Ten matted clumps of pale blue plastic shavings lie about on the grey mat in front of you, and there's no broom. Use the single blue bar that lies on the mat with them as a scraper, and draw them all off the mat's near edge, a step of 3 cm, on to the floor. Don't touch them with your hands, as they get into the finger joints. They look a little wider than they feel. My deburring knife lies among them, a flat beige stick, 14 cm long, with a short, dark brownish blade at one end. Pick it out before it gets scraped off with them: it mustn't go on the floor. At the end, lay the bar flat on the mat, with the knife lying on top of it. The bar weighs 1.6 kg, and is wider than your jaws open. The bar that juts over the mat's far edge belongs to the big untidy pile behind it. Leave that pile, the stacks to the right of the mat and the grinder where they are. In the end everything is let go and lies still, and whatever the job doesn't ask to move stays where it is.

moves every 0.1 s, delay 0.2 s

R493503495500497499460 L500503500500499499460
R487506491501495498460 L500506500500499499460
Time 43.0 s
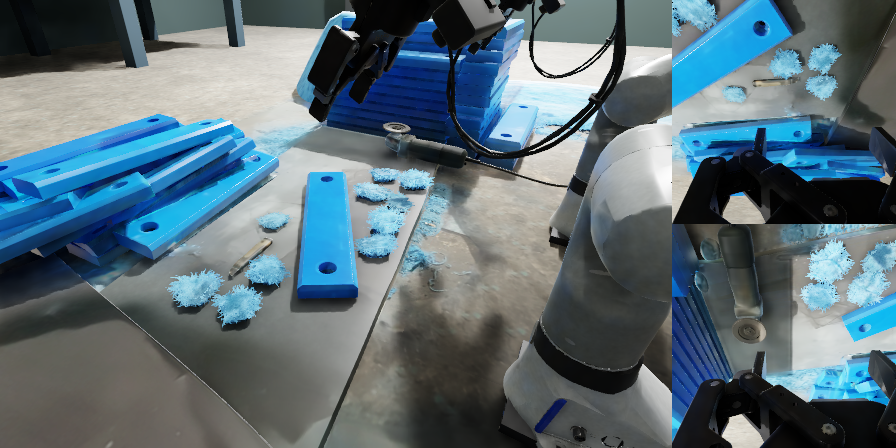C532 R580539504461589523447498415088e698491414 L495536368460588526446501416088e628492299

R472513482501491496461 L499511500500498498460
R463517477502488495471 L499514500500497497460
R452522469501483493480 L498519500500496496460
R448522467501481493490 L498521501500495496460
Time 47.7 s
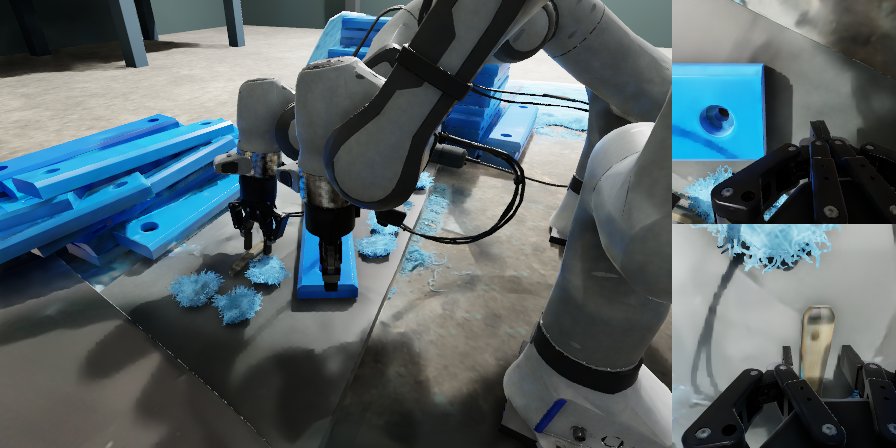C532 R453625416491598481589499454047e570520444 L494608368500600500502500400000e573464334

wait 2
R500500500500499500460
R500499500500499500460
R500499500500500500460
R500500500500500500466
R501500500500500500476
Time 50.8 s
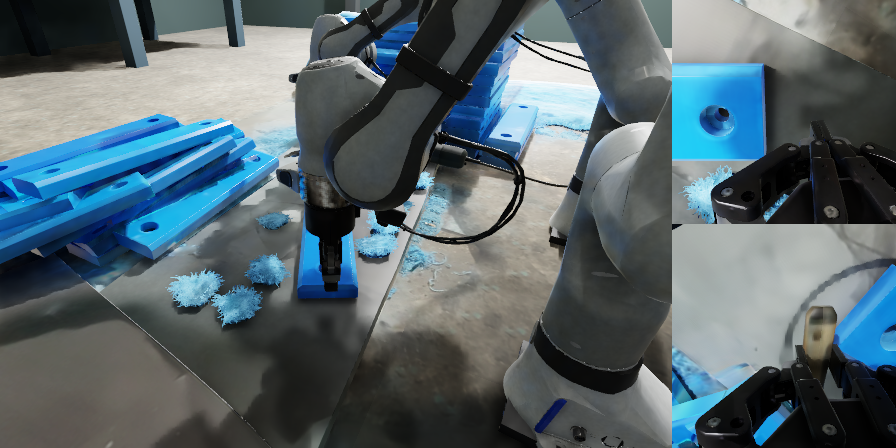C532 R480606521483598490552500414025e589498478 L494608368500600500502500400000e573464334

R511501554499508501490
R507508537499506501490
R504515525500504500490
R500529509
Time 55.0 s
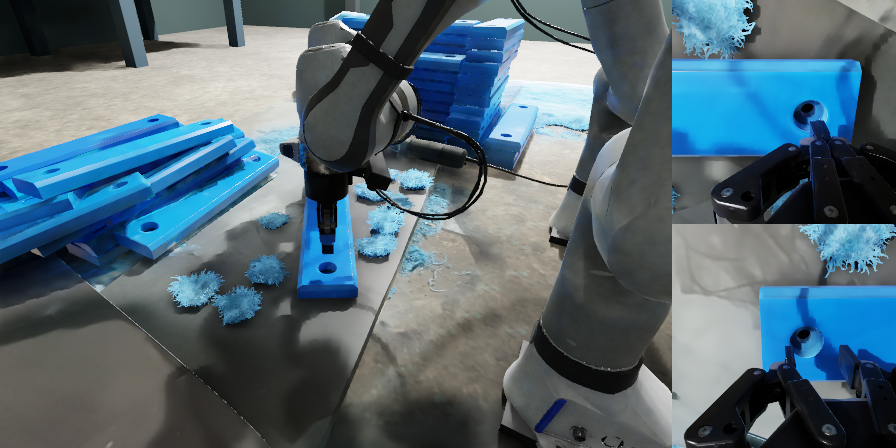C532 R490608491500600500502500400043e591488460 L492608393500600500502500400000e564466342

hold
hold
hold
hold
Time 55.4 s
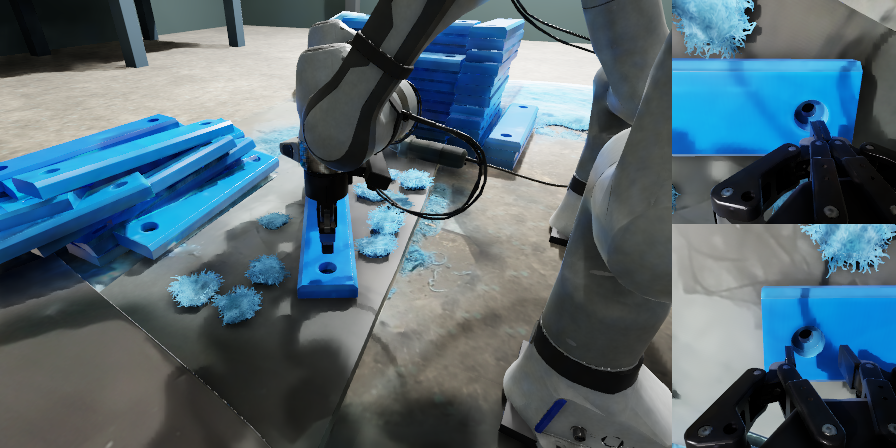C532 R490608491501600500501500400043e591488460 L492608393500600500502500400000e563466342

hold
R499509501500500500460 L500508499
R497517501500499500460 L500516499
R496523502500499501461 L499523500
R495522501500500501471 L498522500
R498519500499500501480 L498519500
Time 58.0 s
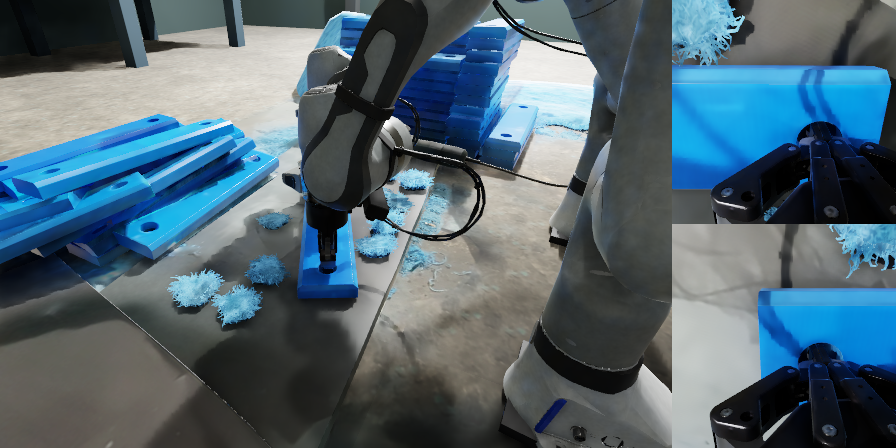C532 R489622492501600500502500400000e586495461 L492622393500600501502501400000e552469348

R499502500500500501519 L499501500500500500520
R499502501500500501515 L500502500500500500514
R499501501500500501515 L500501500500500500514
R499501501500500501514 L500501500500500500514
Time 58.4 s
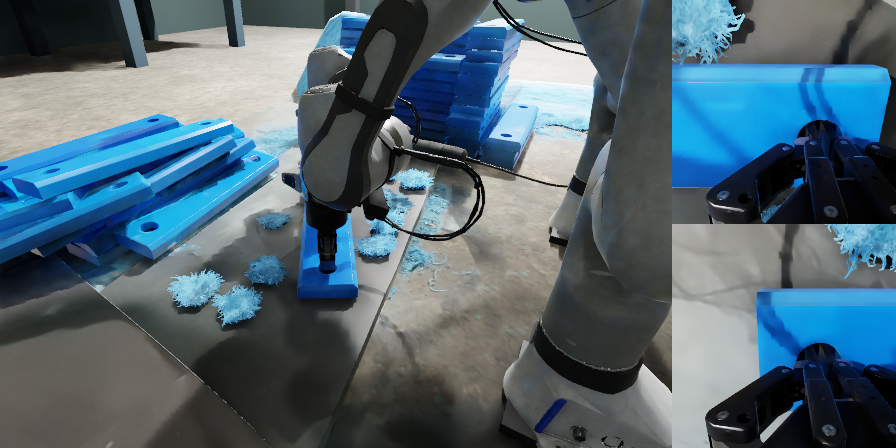C532 R489622492501600500502500400008e586494461 L492621393500600501503501400008e554469347

R499493501500500501514 L500494500500500500514
R499486501500500501514 L500486500500500500514
R499473501500500501514 L500473500500500500514
R499462501500500500514 L500462500500500500514
R500465501500500500514 L501466500500500500514
R500475501500500500514 L501476500500500500514
R500489501500500500514 L500490500500500500514
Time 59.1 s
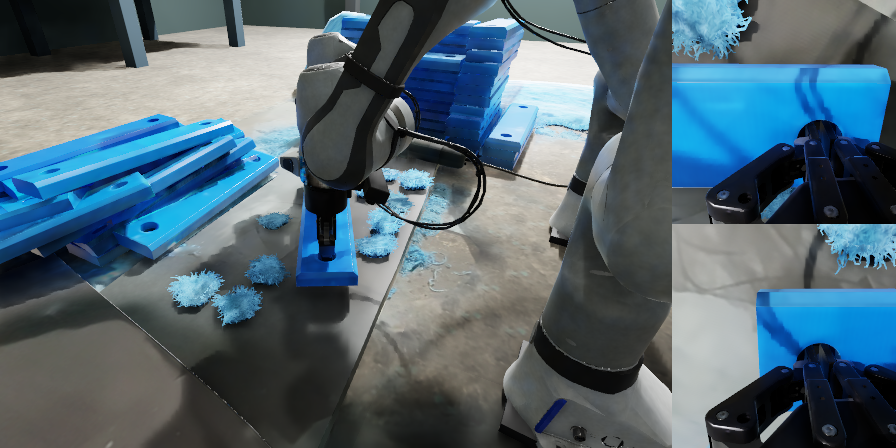C532 R489611492500600500502500400008e589491461 L492611393500600500503500400008e560467344

R500493501500500500514 L500494500500500500514
R500494501500500500514 L500495500500500500514
R499494501500500500514 L499495501500500500514
R499493501500500500514 L499495501500500500514
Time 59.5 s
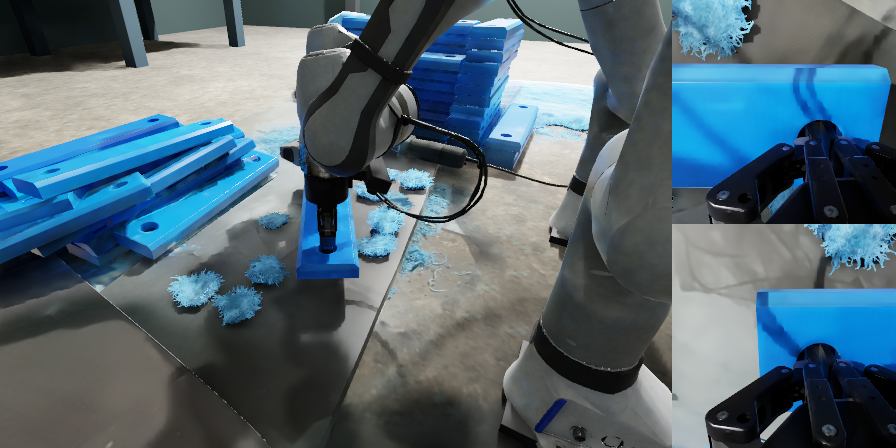C532 R489610491501600500502500400008e590489460 L492609393500600500503500400008e563466342

R499494501500500501514 L499495500500500500514
R500497500500500500514 L500496500500500500514
R501499500500500500514 L501498499500500500514
R500500500500500500514 L500499500500500500514
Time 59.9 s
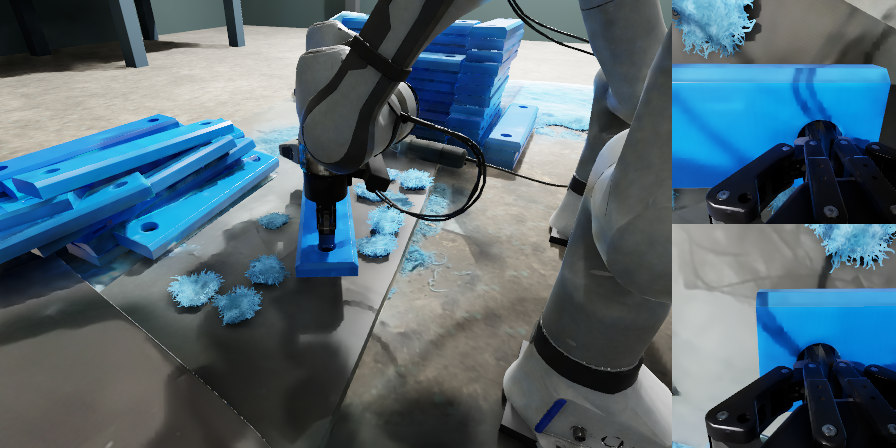C532 R489608492501600500502500400008e590489460 L491608393500600500503500400008e563466342

R499500501500500500514 L500499500500500500514
R499500501500500500514 L500499500500500500514
R492496499500500501514 L491495498500501500514
R484492497500500501514 L483491496500501500514
R472490493500503502514 L459489492500504501514
R466491492500506502514 L443491491500506503514
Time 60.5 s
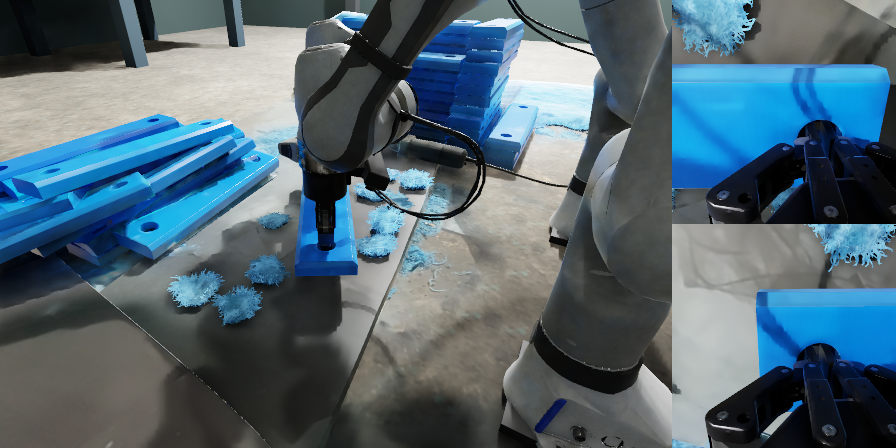C532 R486607491499600500502500400008e589490460 L489606393499600501502501400008e561466342

R460495490501510504514 L423495491500510505514
R459498489501512505514 L416497492500512505514
R460497488501514508514 L411497493500514508514
R460497487502514510514 L412497495501514510514
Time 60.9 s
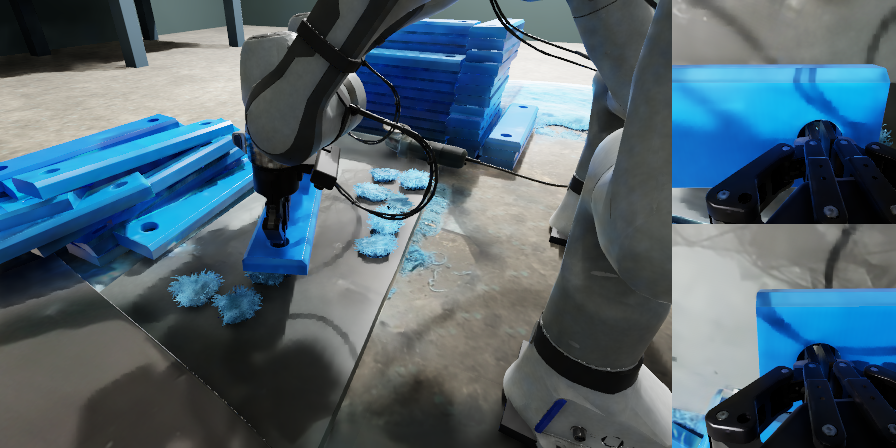C532 R471603487494600500489500401008e585495459 L461603389493600502489501401008e551470344

R464496485504514514514 L415497496503514514514
R467496482505515516514 L416497497504515516514
R473497482506514517514 L427498498506513516514
R479498484507512515514 L438499500506512515514
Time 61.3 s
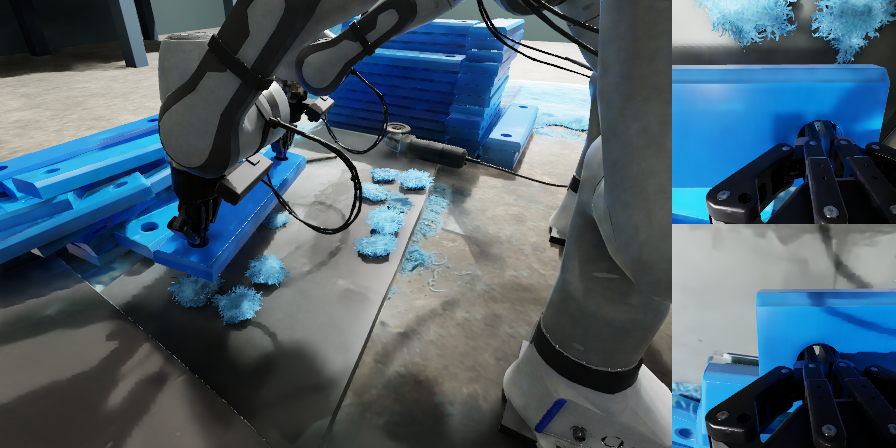C532 R455602480476597507468499405008e581499454 L425601386475597508468500405008e534477346

R486498490506508511514 L458500502505508511514
R491499492504506507514 L471500501504506507514
R497500498502502502514 L488500503502503503514
R498498501502501501514 L494498503501501502514
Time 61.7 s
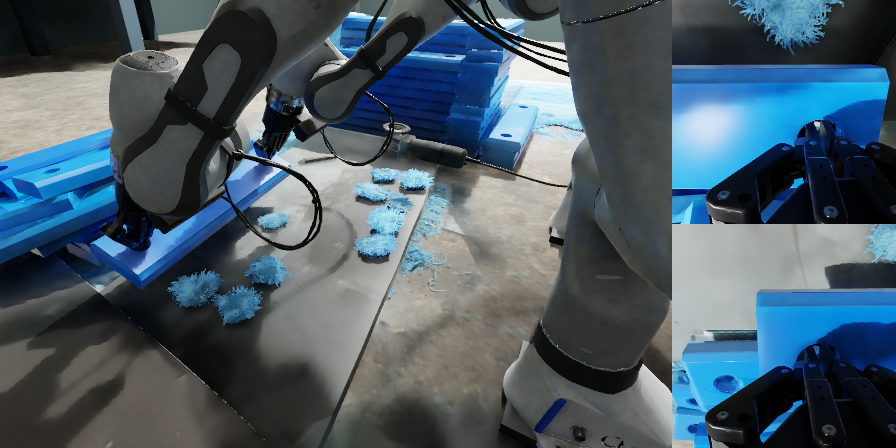C532 R449601474463591517456499410008e581499447 L407601385463591518456500410008e525483344

R500500502501500500514 L499500502500499501514
R499500501501500500514 L498500501500500501514
R499501500500500500514 L498500500500500501514
R499501500500500500514 L498500500500500501514
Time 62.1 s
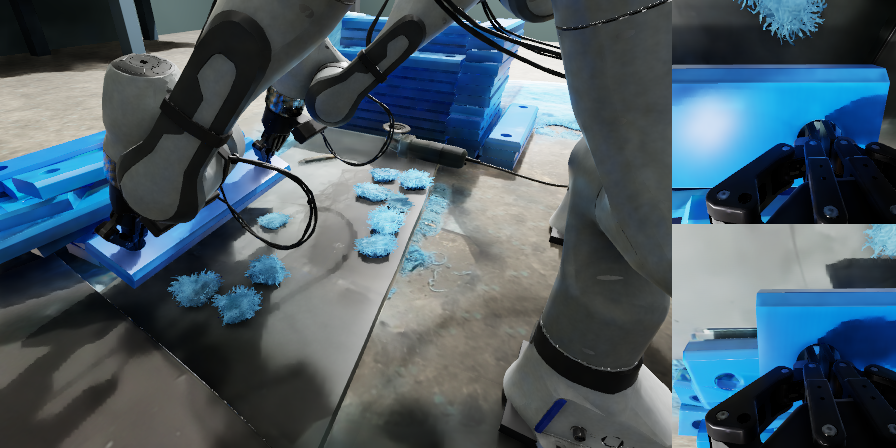C532 R449601475462591519456500410008e580499446 L406601386462591519456501410008e523484343

R500501500500500500514 L499500501500500501514
R500501500500500500514 L499500501500500501514
R500500500500500500514 L499500501500500500514
R500500500500500500514 L499500500500500500514
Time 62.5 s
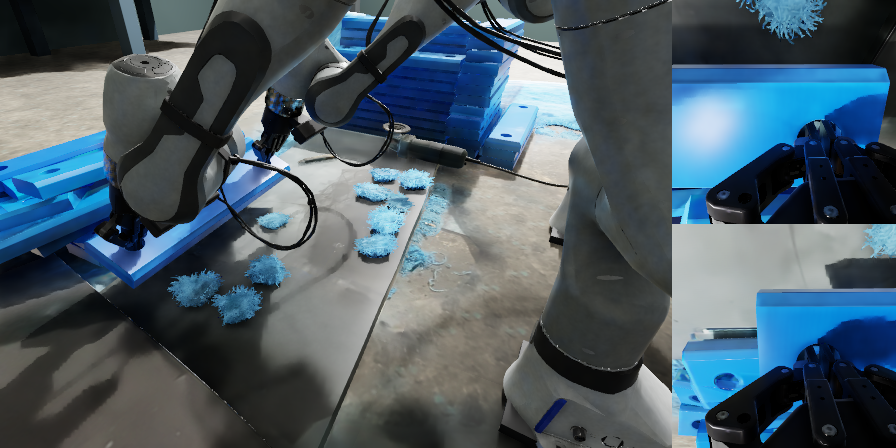C532 R449601475462591519455500410008e580500445 L405600386461590520456500410008e523485343

R500500500500500500514 L499500500500500500514
R500500500500500500514 L500500500500500500514
R500500500500500500514 L500500500500500500514
R500510500500500500514 L500510500500500500514
R500520500500500500514 L500520500500500500514
R500528500500500501514 L499528500500500500514
R499528500500500501514 L498527500500500500514
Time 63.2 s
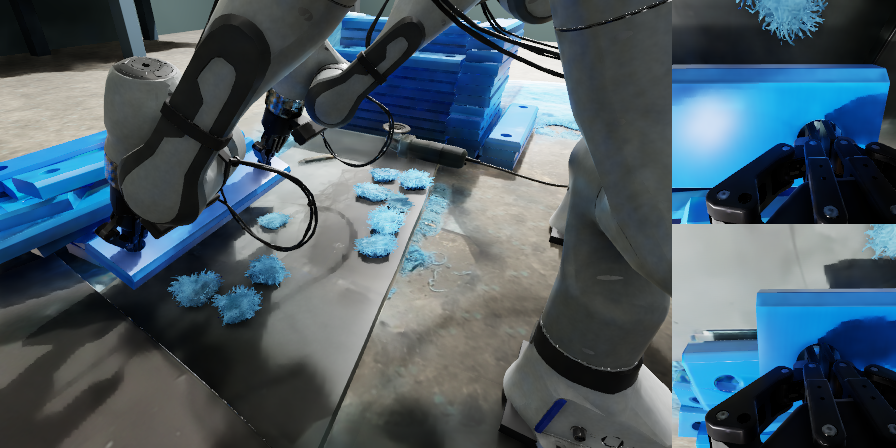C532 R449604475462591519455500411008e579501445 L406604386462590519456501410008e522486344

R503519498500500500514 L503518498500500499514
R508512496499499498514 L508512496499500499514
R516508492497500495514 L516507492498500496514
R523508489496500492514 L522507489496500493514
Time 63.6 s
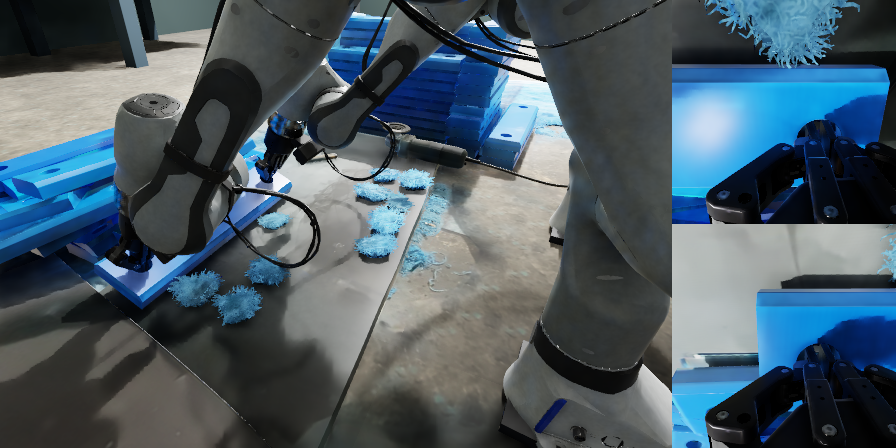C532 R450613474463591519455500410008e577504445 L407613385463591519456501410008e518490345

R528510486491500483514 L528509487492500483514
R529512486488500476514 L530510486488500476514
R531511484488499476514 L532509483488499476514
R529509482490499482514 L532508481490499482514
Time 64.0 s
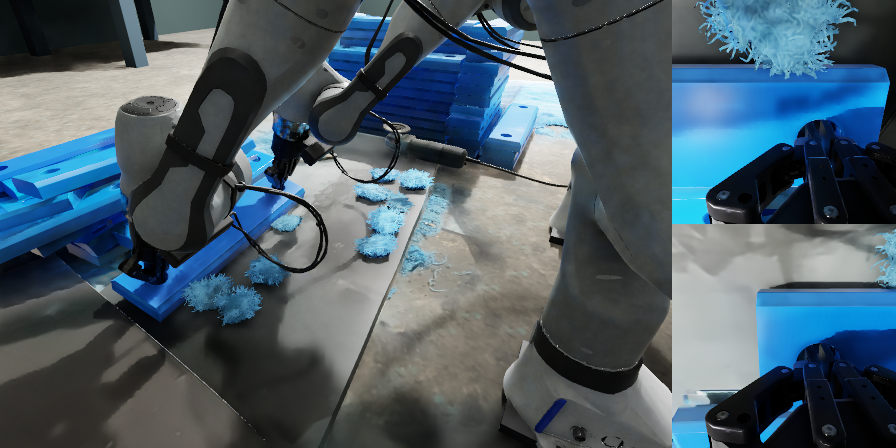C532 R461618469484598509455501411008e578503447 L418618380484598509456501410008e520488345

R536508473495499491514 L540508472495499490514
R539502470498498496514 L544503468498499496514
R541496469500498500514 L547497466500499500514
R544497469500498500514 L550499466501499500514
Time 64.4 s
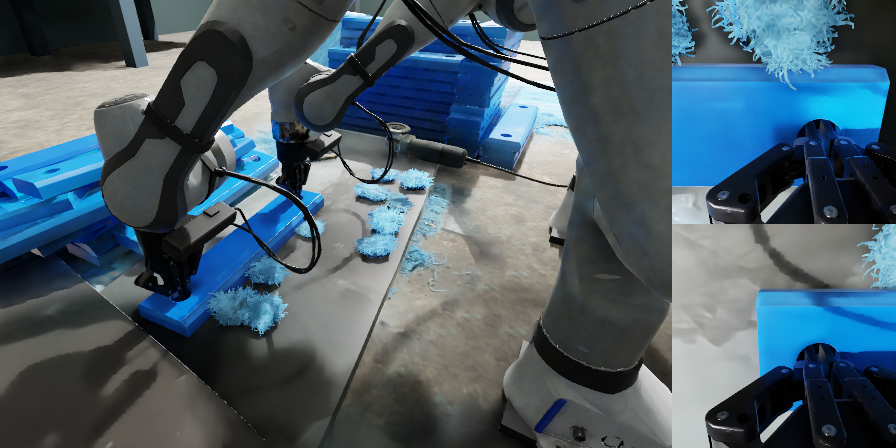C532 R473621460500600500457500410008e579501448 L431620371500600500458500409008e523486346

R541499472500499501514 L546500470501499500514
R543500473500499500514 L548501471501499500514
R544499475500499500514 L550500472500498500514
R544498477500498500514 L550499474500498500514
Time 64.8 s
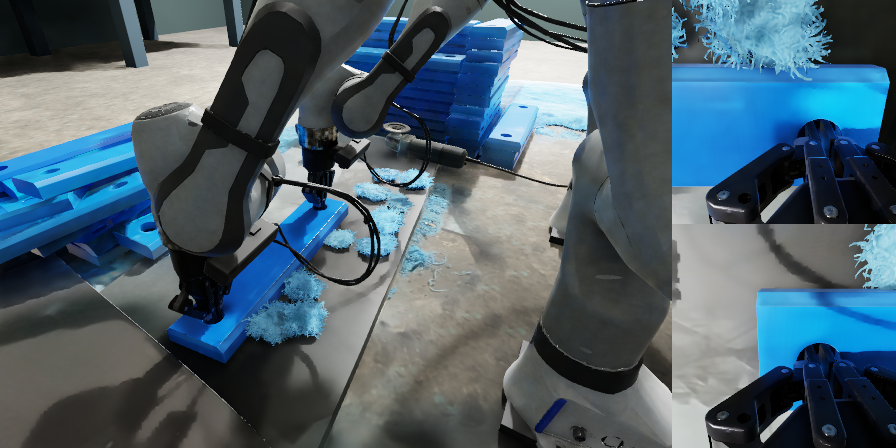C532 R490621448500600500459500409008e589490444 L450620358500600500459500409008e535476340

R546499478500499500514 L551499475500499500514
R545498477500499500514 L551499475501499500514
R544498478500499500514 L549499475501499500514
R544499479500499500514 L549500477501499500514
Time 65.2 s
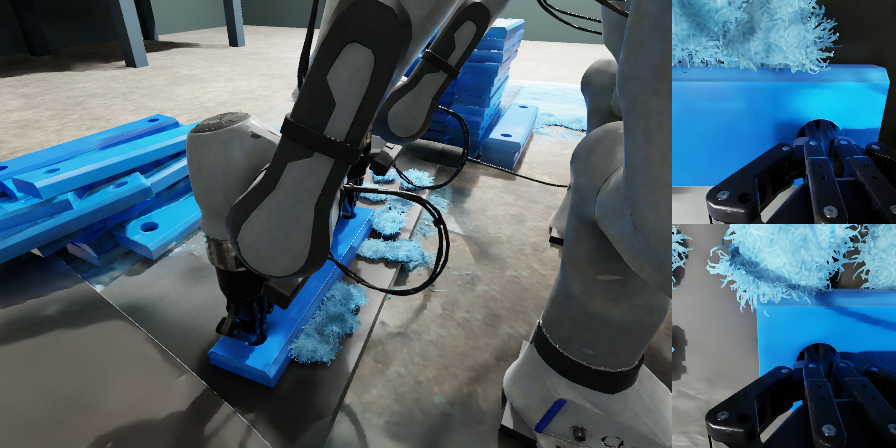C532 R508620438500600500461500408008e598481442 L470620347500600500462500408008e547470337

R541499481500499500514 L545499479500499500514
R539499481500500501514 L542499480500500500514
R538498482500500500514 L539499481500500500514
R537498483501500500514 L538500482500500500514
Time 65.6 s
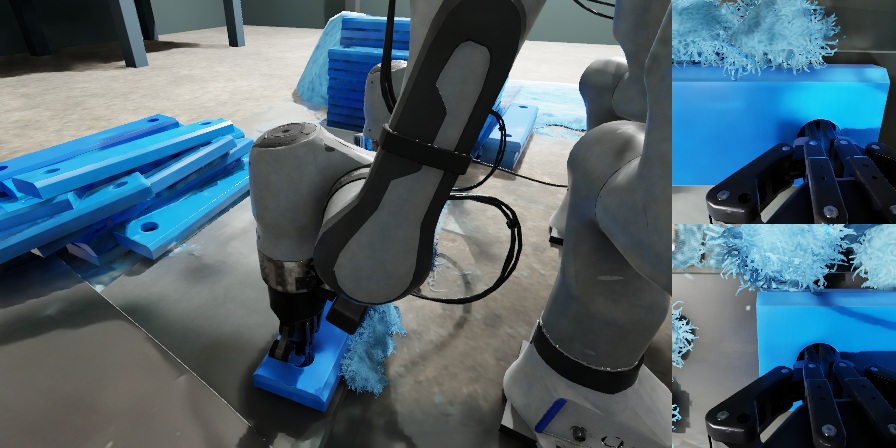C532 R524620430501600500463500407008e608475440 L488620338500600501463500407008e559466333

R530498486501500500514 L532500485500500500514
R525499488500500501514 L524499488500501500514
R512499494500500501514 L512500494500501500514
R505499499500500500514 L505500498500500500514
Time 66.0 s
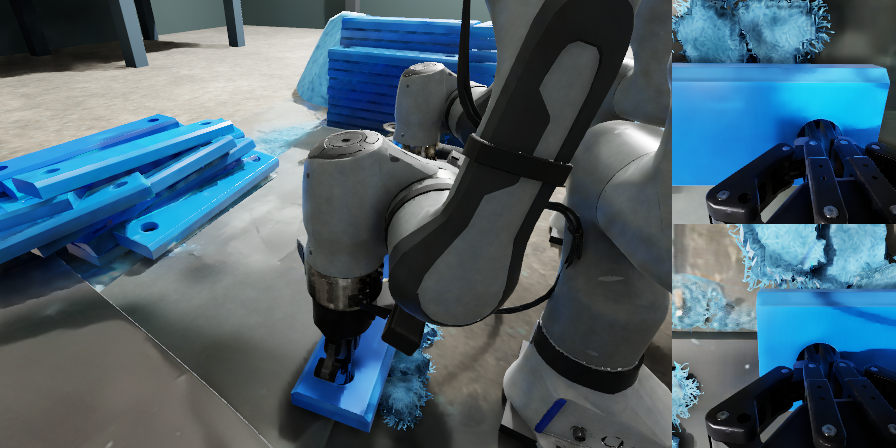C532 R536620424500600500463500407008e614472440 L500620332500600501463501407008e569465331

R500499500500500500514 L501500500500500500514
R501499500500500500514 L502500500500500499514
R501499500500500500514 L502501500500500499514
R501499500500500500514 L502501500500500499514
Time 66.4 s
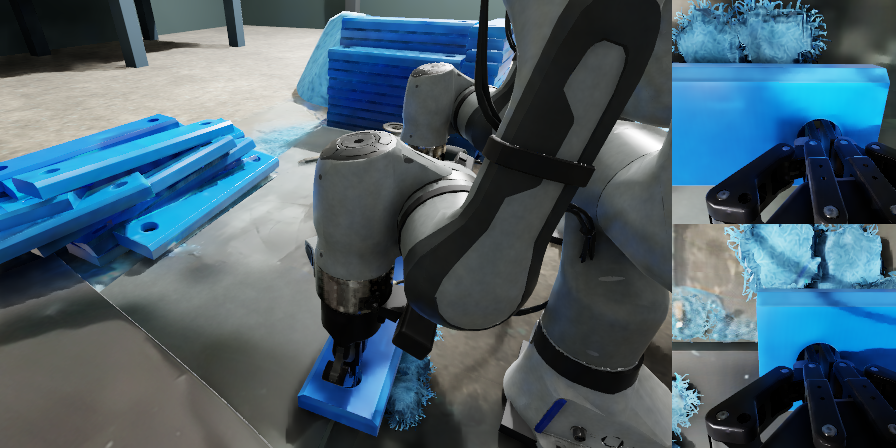C532 R537620424500600500463500407008e616471440 L500620332499600501463500407008e571464330

R501499500500500500514 L502501500500500500514
R501499500500500500514 L502501500500500500514
R501499500500500500514 L501500500500500500514
R500499500500500500514 L500500500500500500514
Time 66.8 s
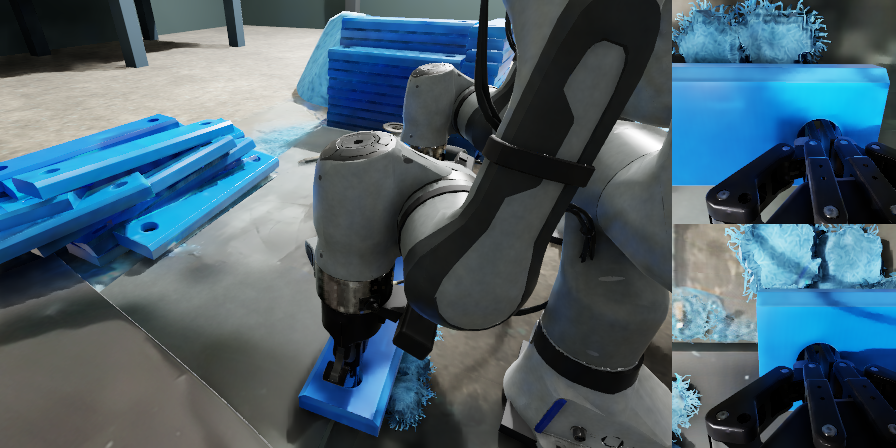C532 R538620424500600500463500407008e616471440 L501620332500600501463501407008e571464330

R500500500500500500514 L500500500500500500514
R500500500500500500514 L500500500500500500514
R500500500500500500514 L500500500500500500514
R499491504500500500514 L499491503500500500514
R498482507500500500514 L499482507500500500514
R497468514500500500514 L497468514500500500514
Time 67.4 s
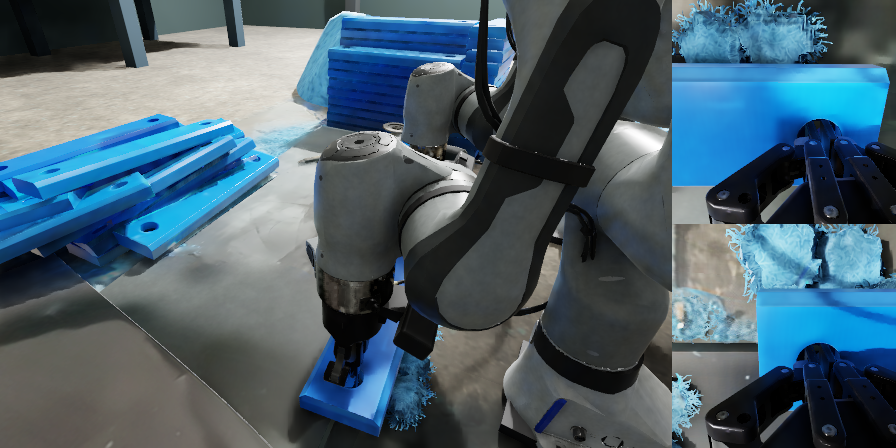C532 R537619424500600500463500407008e618470440 L501619332500600501463501407008e575465330

R496462519500500499514 L496461519500500499514
R494470528500500499514 L493469529500501499514
R492482535500500499514 L492481535500501499514
R490497549500501500514 L488495550500501500514
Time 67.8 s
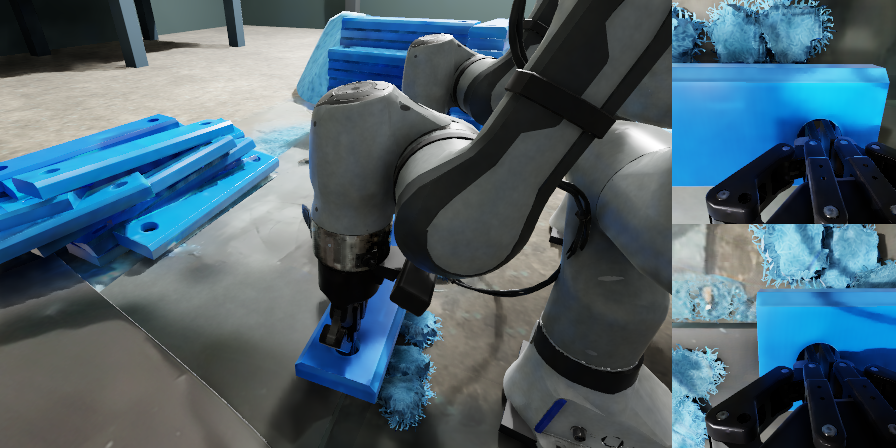C532 R536605431500600500462500407008e625467444 L499605340500600501463500407008e585465330

R487500558500501500514 L484499559500501500514
R484501566500501500514 L480500568500501500514
R483501566500501500514 L480501568500501499514
R484501565500501499514 L481500567500501499514
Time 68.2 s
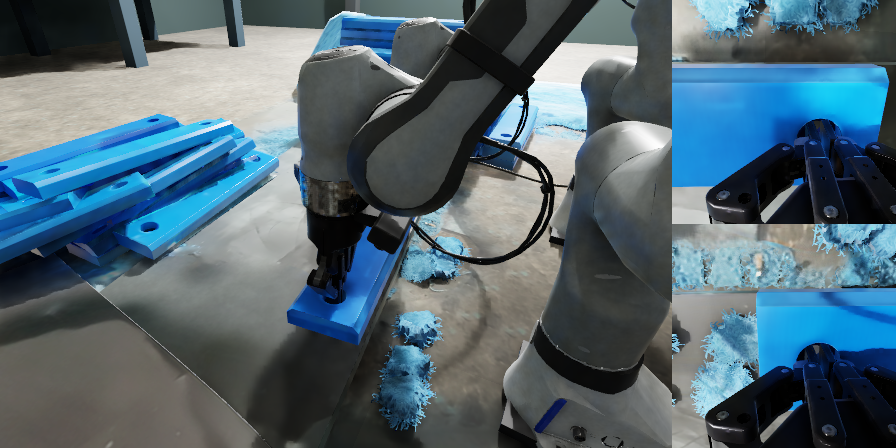C532 R531604454500600500461500408008e625468448 L493604363499600501461500408008e579465333

R484500565500501499514 L481499567500501499514
R484501566500501499514 L481499567500501500514
R484503565499501500514 L480500567499501500514
R485504565499501500514 L480501567499501500514
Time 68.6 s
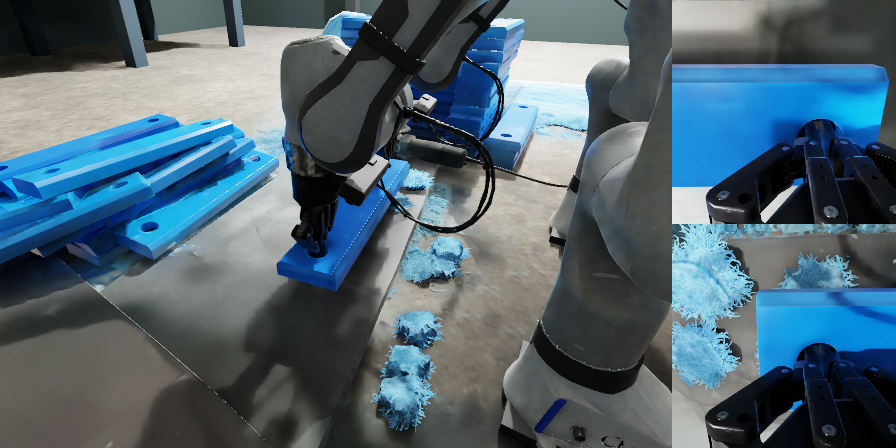C532 R525604481500600501459501409008e617470453 L486604391500600501459501409008e564466342

R484504565499501500514 L480502567499501499514
R483503565500501500514 L479503567499501500514
R484504565499501500514 L479503567499501500514
R485504559499501500514 L481502561499501500514
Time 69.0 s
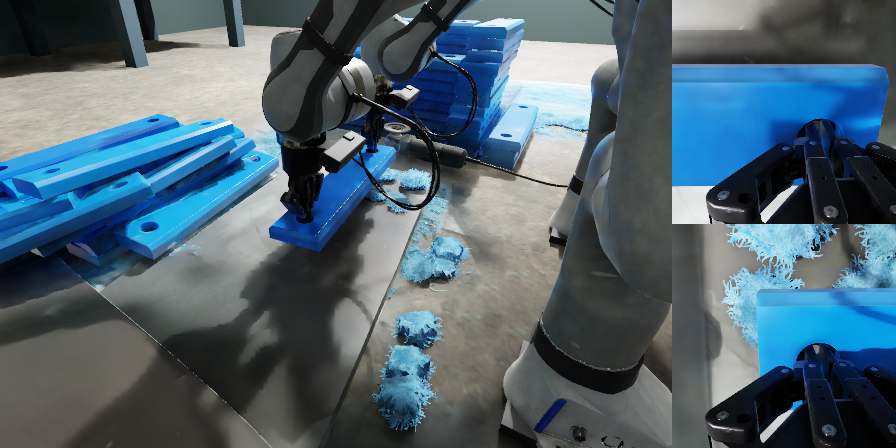C532 R520605509500600501457500410008e608476460 L478605419500600501458501409008e549472352

R487504553499501499514 L483502555499501500514
R489503536500500499514 L487501537499501500514
R492502524500500500514 L491501525499500500514
R496502509499500500514 L496500509499500500514
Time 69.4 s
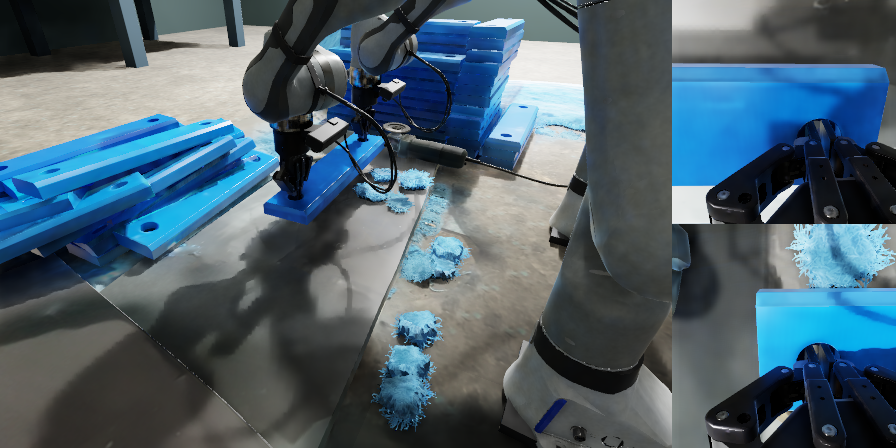C532 R515606531500600500455501410008e600483467 L472606442500600502456502410008e538480361

R498501502499500500514 L498499501499500500514
R498501499499499500514 L499500498499500500514
R498501499500499500514 L499500498499500500514
R499501499500499500514 L500500499499500500514
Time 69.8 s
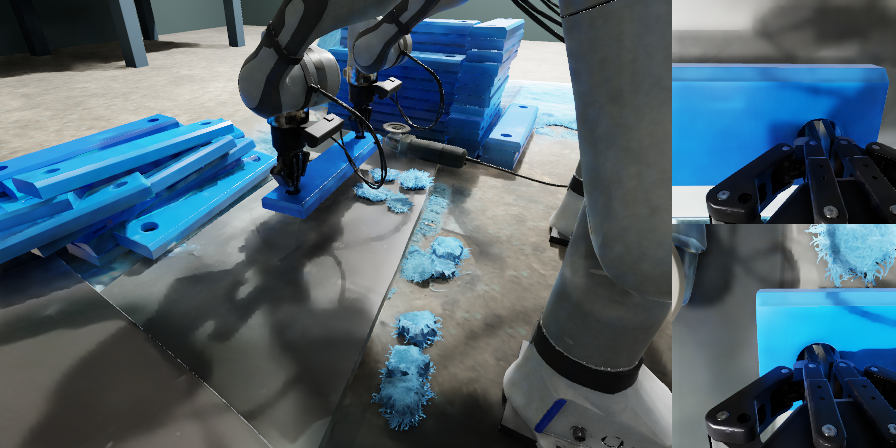C532 R514606533500600500455500411008e598485469 L471606445500600501456501410008e536482363

R499501499500499500514 L500500499499500500514
R499501500500500500514 L499500500499500501514
R499501500500500500514 L499500500500500501514
R500501500500500500514 L500500500500500500514
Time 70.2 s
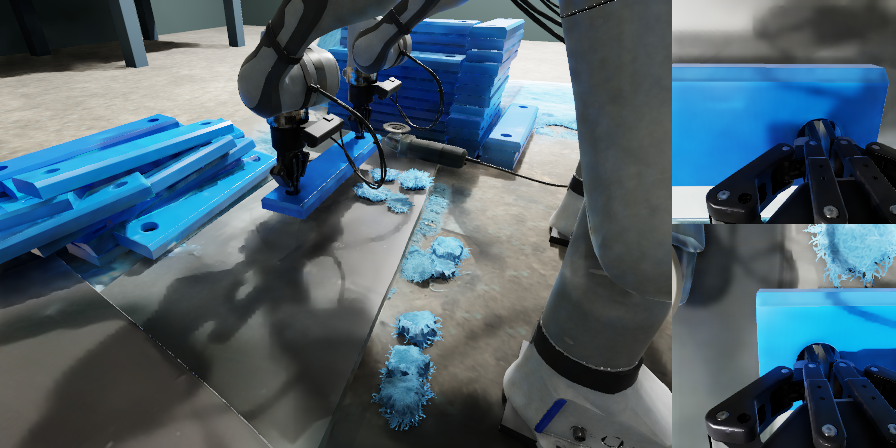C532 R514606533500600500455500410008e598485469 L471606444500600500456501410008e536482363

R500500500500500500514 L500500500500500500514
R500500500500500500514 L500500500500500500514
R500500500500500500514 L500500500500500500514
R498510501500500500514 L498510501500500500514
R497520502500500500514 L496520502500500500514
R495529503500500500514 L495528503500500500514
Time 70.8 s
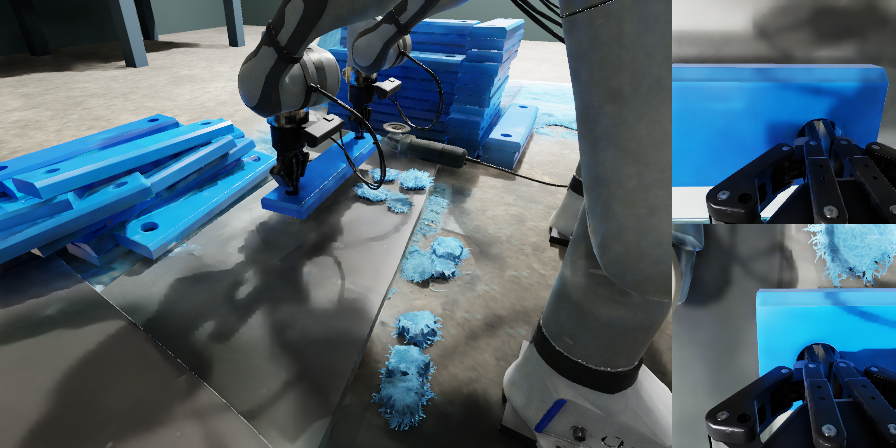C532 R514607533500600500456500410008e597486469 L471607444500600500456500410008e535483364

R495529503500500500514 L495528503500500500514
R498520501500500501514 L498519501500500501514
R501515500500500501514 L501514500500500501514
R514508493500500501514 L514507493500500501514
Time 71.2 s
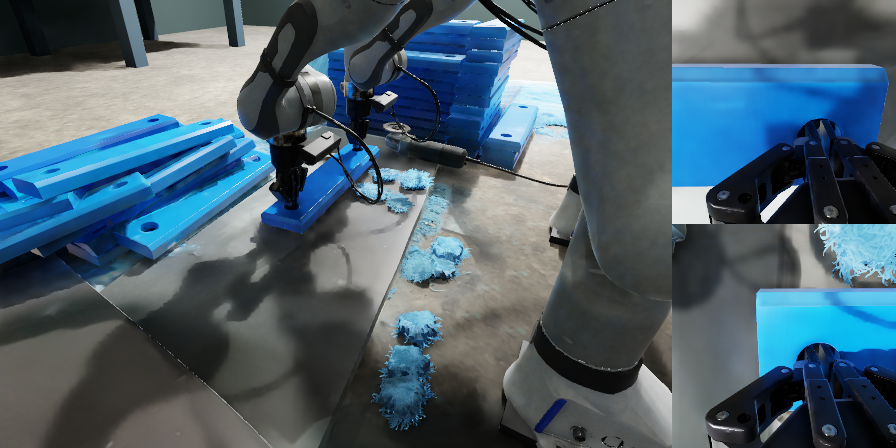C532 R513618534501600500456500410008e593490471 L469618445501600500456501410008e532487367

R524504488500500500514 L524503488500500500514
R535500482500500500514 L534500482500500500514
R538498481500500500514 L538498481500500500514
R540499480501499500514 L543500478501499500514
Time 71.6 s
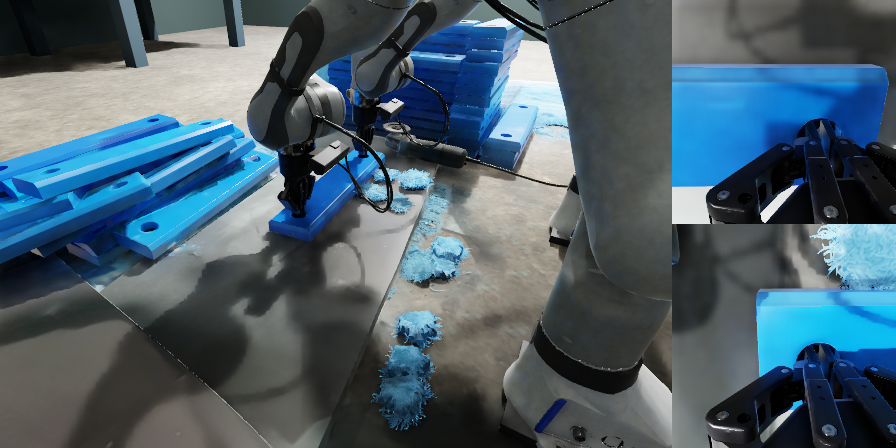C532 R521620530501600499456500410008e596487470 L477620441500600500456500410008e535484366

R540500480501498501514 L547501476501498501514
R540499478501497501514 L550500473501497501514
R540499478500496500514 L552498472500496500514
R540498479500496500514 L552499473500496500514
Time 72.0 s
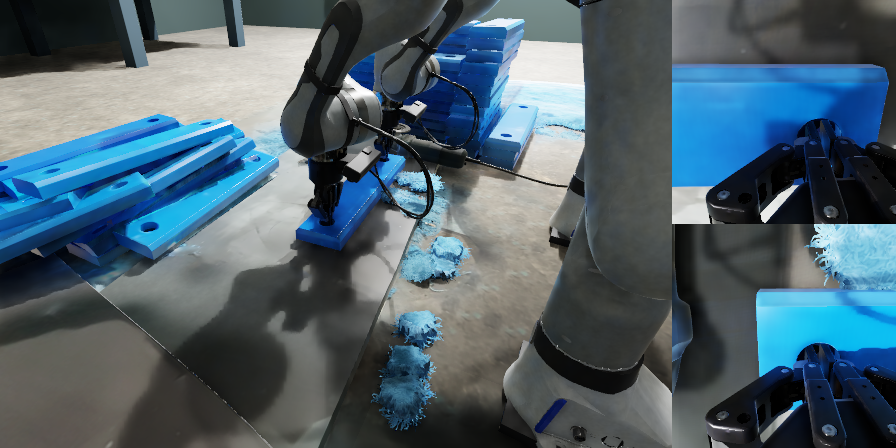C532 R537621521500600500458500409008e606479466 L496620432500600500458500409008e544477361

R539498479500497500514 L549499474500497500514
R538499480501498501514 L545499477501498501514
R538498480501499500514 L542500478501498500514
R536498482501499501514 L538499480501499500514
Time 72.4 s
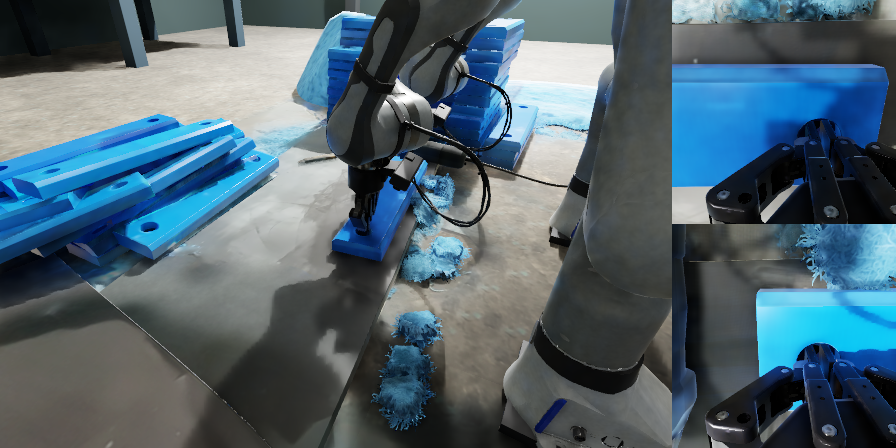C532 R553620513501600499462500407008e616472463 L516620422500600500462500407008e556470355

R536499482501500500514 L537499482500500500514
R529499486501500501514 L529499486500500500514
R523499489501500500514 L523499488500500500514
R510499495500500500514 L511499495501499500514
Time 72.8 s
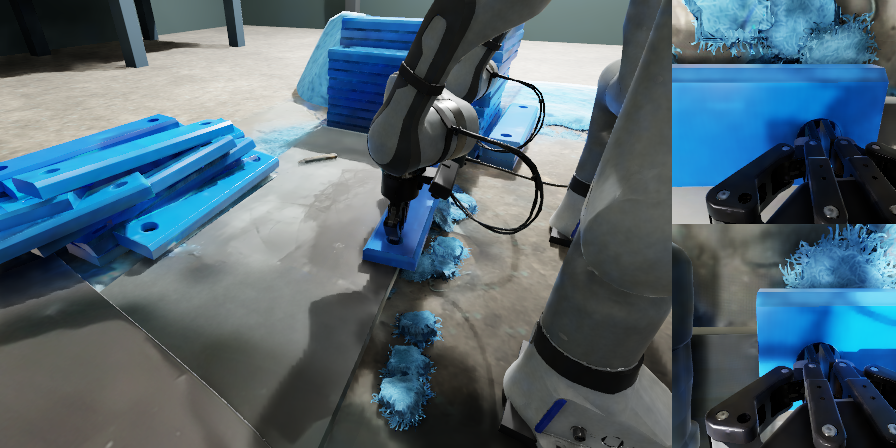C532 R567620506501600500463500407008e626468460 L530620414500600500462500407008e565467350

R503499499500500500514 L504499498501499500514
R499499501500500500514 L499499501501500501514
R500500500500500500514 L499500500500500500514
R500500500500500500514 L500500500500500500514
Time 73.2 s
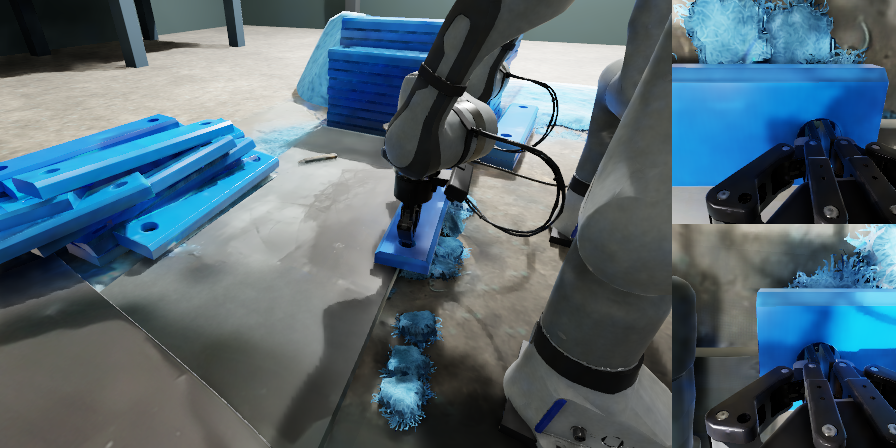C532 R570620505500600500463500407008e629467459 L533620413500600501463501407008e569466349

R500500500500500500514 L500500500500500500514
R500500500500500500514 L500500500500500500514
R500500500500500500514 L500500500500500500514
R500500500500500500514 L500500500500500500514
R500500500500500500514 L500500500500500500514
R500500500500500500514 L500500500500500500514
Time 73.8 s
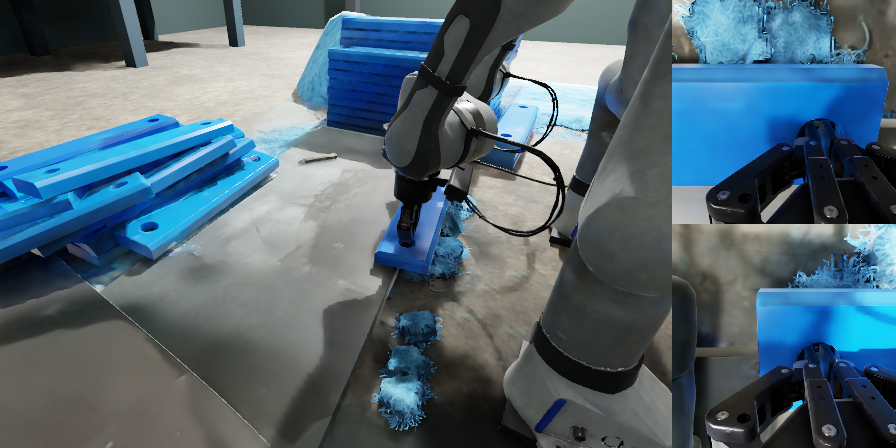C532 R570620505500600500463500407008e629468460 L533620413500600501463501407008e568466349

R500500500500500500514 L500500500500500500514
R492498502500500500514 L492498502500500500514
R484496505500500500514 L484496504500500500514
R468493509500501500514 L468493509500500500514
R459493512500501500514 L458493512499500500514
R446495516500501500514 L446495515499500500514
R441498517500500500514 L441498517499500500514
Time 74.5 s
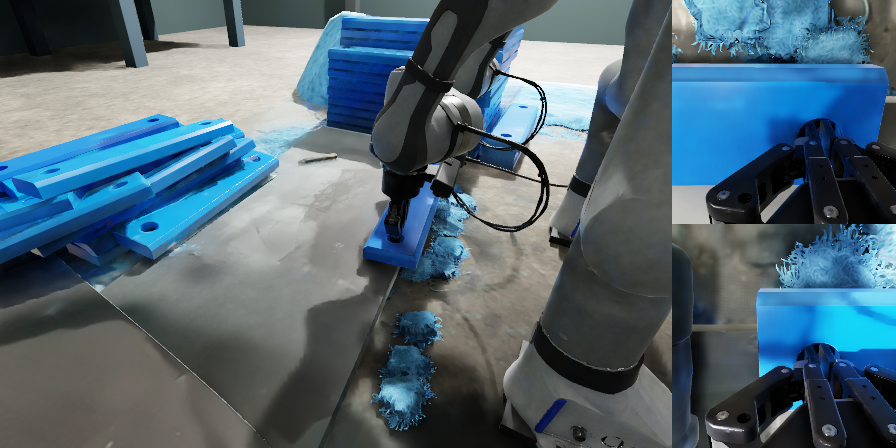C532 R559617508500600500463500407008e623470460 L522617416500600501463501407008e563468350

R438501518500500499514 L439501517500500500514
R440501517500500499514 L440502517500500500514
R449501515500500499514 L449501515499501500514
R457501513500501500514 L457500513499501500514
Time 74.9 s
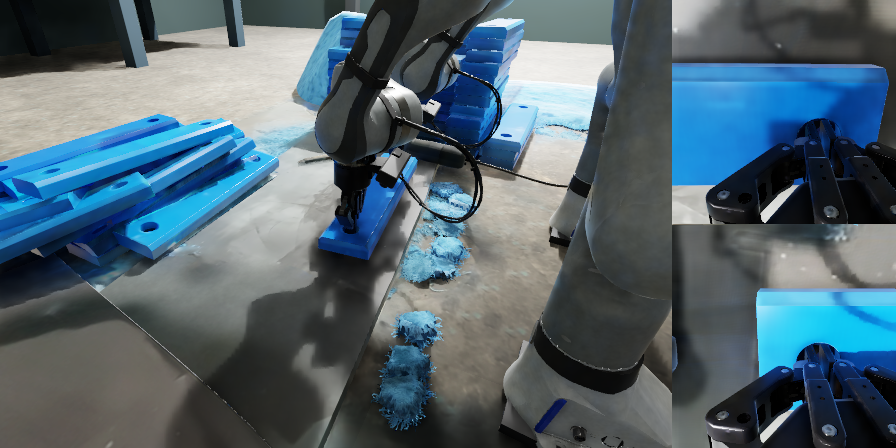C532 R534617514500600500463500407008e609476463 L498617423500600501464501407008e551472355

R473504509500500500514 L473504509499500499514
R481507506500500500514 L482508505500500499514
R493510502499500500514 L493510502499500500514
R497509501500500500514 L497509501500500500514
